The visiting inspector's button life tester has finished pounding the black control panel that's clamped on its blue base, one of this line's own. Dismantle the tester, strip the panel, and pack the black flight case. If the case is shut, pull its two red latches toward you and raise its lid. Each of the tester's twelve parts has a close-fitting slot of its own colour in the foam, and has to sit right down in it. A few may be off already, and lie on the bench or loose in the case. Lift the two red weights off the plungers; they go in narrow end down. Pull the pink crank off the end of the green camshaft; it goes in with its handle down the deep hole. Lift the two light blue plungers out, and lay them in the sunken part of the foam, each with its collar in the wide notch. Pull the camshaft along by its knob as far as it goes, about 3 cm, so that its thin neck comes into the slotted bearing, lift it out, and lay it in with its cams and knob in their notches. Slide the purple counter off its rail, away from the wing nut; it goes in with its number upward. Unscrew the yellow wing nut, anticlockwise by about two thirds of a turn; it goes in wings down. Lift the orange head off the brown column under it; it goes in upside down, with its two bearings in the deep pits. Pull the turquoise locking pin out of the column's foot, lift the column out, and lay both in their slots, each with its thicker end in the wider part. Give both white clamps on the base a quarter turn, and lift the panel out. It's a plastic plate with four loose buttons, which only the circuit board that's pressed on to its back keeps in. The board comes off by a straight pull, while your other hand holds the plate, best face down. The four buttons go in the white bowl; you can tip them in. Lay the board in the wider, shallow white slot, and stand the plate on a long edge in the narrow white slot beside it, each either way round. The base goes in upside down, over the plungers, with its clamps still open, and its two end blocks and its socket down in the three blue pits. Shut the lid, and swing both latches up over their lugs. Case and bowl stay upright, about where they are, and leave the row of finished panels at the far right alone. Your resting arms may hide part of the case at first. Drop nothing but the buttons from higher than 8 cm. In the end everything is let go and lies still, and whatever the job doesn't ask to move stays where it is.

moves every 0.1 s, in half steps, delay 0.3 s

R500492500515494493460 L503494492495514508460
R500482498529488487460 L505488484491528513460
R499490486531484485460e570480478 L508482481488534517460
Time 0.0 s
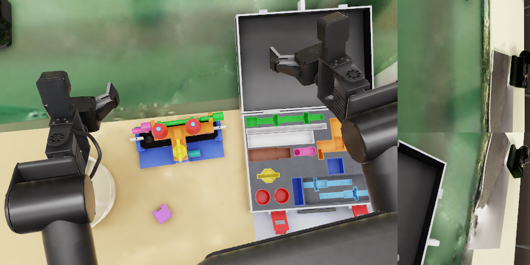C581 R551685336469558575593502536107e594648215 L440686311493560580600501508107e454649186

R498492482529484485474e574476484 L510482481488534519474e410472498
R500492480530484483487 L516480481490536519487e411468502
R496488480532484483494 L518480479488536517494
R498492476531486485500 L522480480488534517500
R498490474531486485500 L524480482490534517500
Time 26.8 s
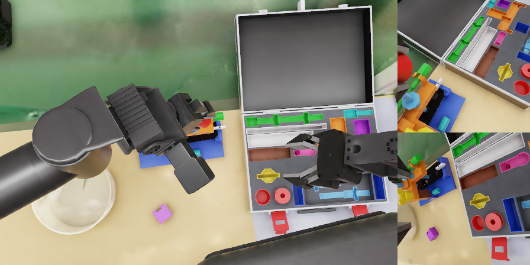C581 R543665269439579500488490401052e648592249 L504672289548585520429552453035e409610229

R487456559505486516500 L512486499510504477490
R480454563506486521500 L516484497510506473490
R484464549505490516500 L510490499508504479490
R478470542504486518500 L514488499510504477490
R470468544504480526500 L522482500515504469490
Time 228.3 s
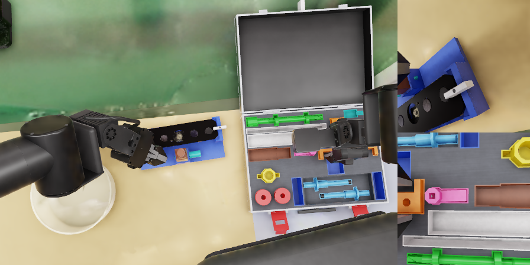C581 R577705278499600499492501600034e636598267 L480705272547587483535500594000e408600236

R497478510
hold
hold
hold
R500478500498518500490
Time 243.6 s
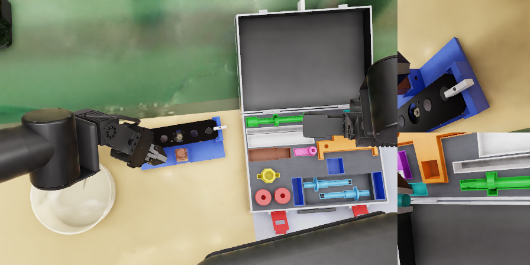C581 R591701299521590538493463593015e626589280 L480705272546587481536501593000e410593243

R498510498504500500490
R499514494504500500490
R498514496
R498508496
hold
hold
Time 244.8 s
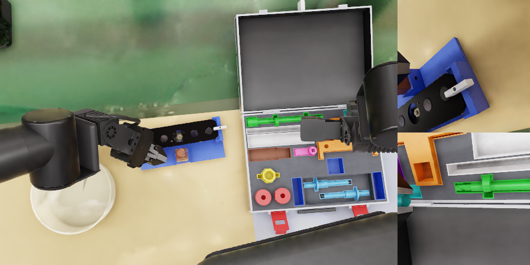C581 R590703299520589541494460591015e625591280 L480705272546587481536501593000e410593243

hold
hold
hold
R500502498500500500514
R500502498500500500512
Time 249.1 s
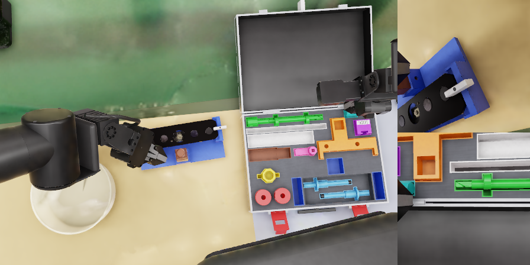C581 R591707302500600501492499600000e631580277 L480705272546587481536501593000e410593243

R501398486
R496428496
R495474506
hold
hold
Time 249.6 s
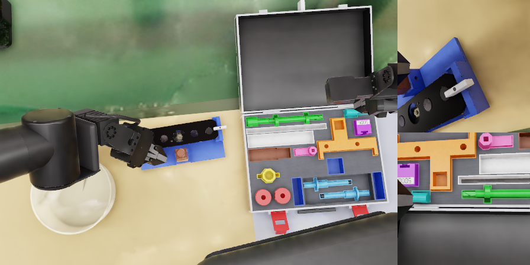C581 R590693301500600501492499600000e635575273 L480705272546587481536501593000e410593243

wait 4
R500524504498500500500
R499550512
R499564514
R499564512
R500544504
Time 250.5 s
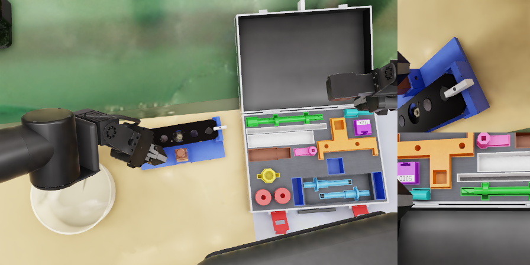C581 R591697302500600501493499600000e634575274 L480705272546587481536501593000e410593243

R500526500
R496518500
R496516502
R496510498e502512496
R499504494e507508493
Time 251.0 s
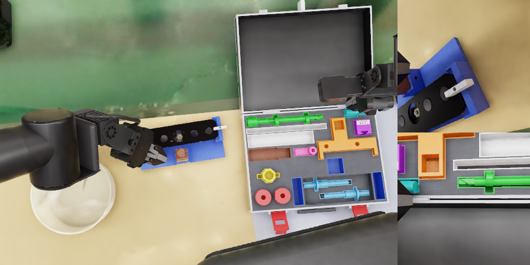C581 R591707304500600500493500600000e630581278 L480705272546587481536501593000e410593243

R499502490
R499502490
R501502490
R501502490
R501502494
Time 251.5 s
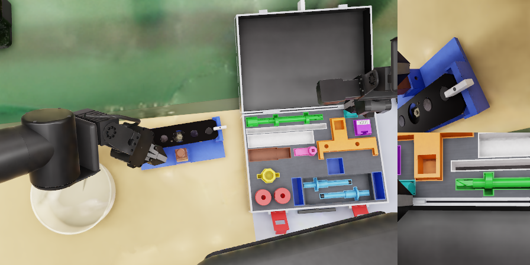C581 R591708302500600500492500600000e630582278 L480705272546587481536501593000e410593243

hold
hold
hold
R500500502
R499496508
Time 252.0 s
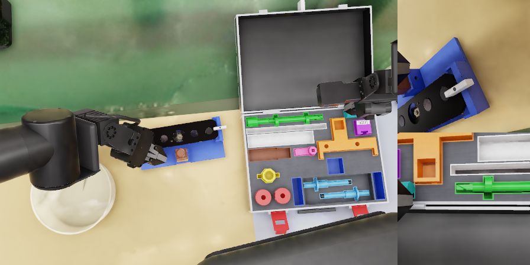C581 R591708302500600501492499600000e631581277 L480705272546587481536501593000e410593243

R499478508
R497462508
R503430494502500502535
R508406479502500502535
R503436488502502502527
R495476506504502502509
R499496506
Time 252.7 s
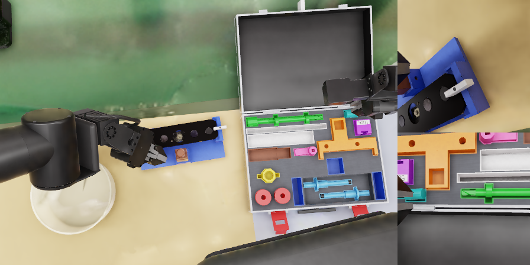C581 R592694298500600499492501600030e635577273 L480705272546587481536501593000e410593243

R500498504
R500498504
R500498504
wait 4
R488514499500500500465
R476530498500500500465
R470538495498498500478
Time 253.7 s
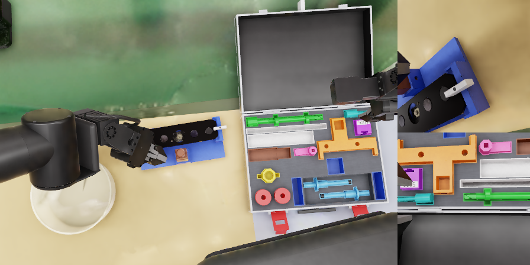C581 R592693299499600501493499600029e637576271 L480705272546587481536501593000e410593243

R468540493
R468540495
R468540493
R480534494
R492526495
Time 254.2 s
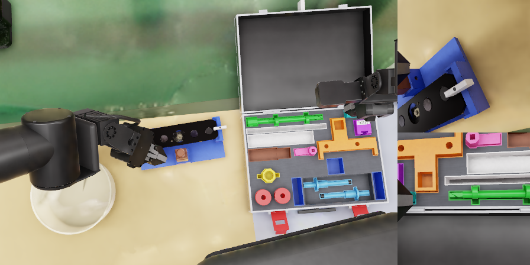C581 R585701299500600501493499600000e632579276 L480705272546587481536501593000e410593243

R498522498
R498522498
R500514498
R504506498
R506502501
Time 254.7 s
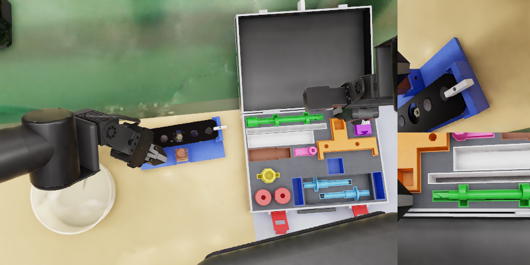C581 R583708299500600500493500600000e628583280 L480705272546587481536501593000e410593243

R508500501
R508500501
R508500503
R504502500
hold
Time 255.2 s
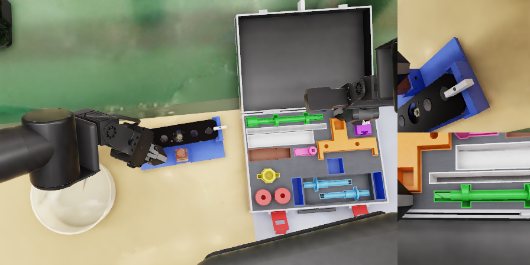C581 R585708299499600500493500600000e628584280 L480705272546587481536501593000e410593243

R494500497
R488500497
R490480497
R494460497
R510448503500500500540e535480471
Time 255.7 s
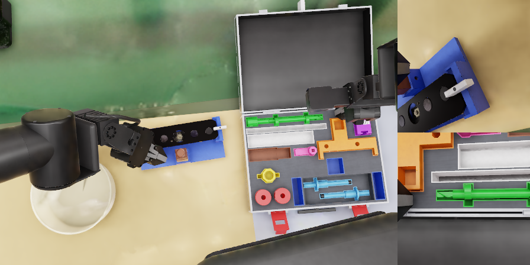C581 R585708299500600500493500600000e629583279 L480705272546587481536501593000e410593243

R526448504500500500540e544478460
R530448503502500502531
R532446505502500500512
R518468502
R504488504
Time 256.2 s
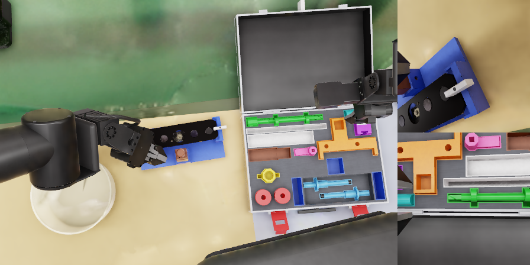C581 R588697299500600500492500600038e634579274 L480705272546587481536501593000e410593243

hold
hold
hold
hold
R492456503
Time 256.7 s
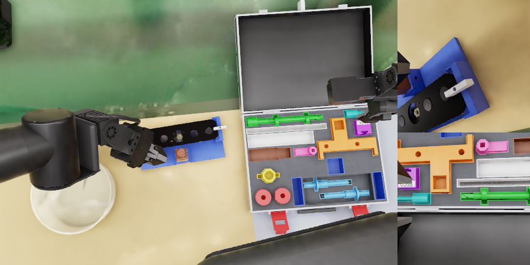C581 R591693299500600501493499600040e638575269 L480705272546587481536501593000e410593243

R483410509
R452396516
R435404512
R423432505503496508500
R424458501503496512500e484500519
R430474494499498512500
R454486494499498508500
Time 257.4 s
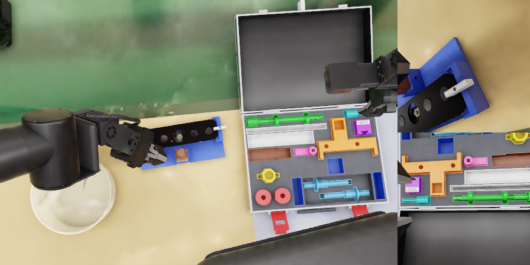C581 R579672299498600500493500600040e638571270 L480705272546587481536501593000e410593243

R454496494499498510500
R437500486499498516500
R427500486498498518500
R455502490499498512500
R455508490499498510500
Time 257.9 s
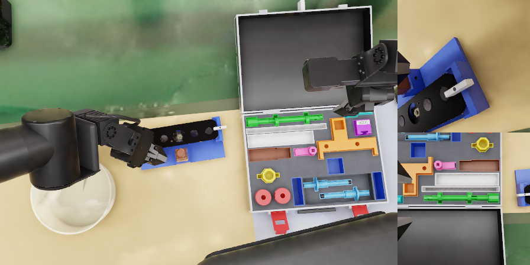C581 R565668297487599499492500600040e634571274 L480705272546587481536501593000e410593243

R439512485499498514500
R426514479497498516500
R455510488497498510500e487524513
R455514488499498510500e487530511
R441520481499500514500
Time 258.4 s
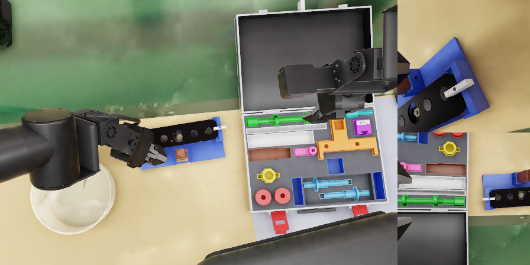C581 R550670293475597497491501600040e630574278 L480705272546587481536501593000e410593243

R430524474497498516500
R455516484497498510500
R459520484497498510500
R443526483499498514500
R434532476497498516500
